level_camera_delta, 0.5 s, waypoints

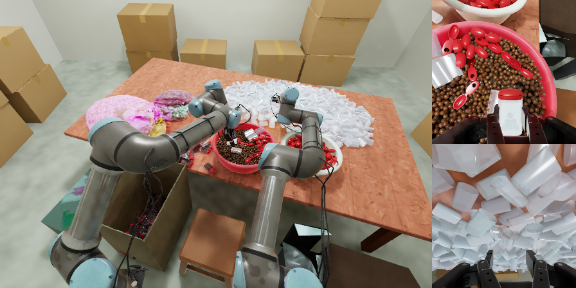R 430 845 1176, 12 68 73, -99 0 17, 54. L 91 802 776, 33 91 -24, -21 -18 -96, 35. Camera 952, 0 73 69, 100 0 0

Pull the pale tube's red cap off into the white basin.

R500500500500500500501 L619498494499546449481
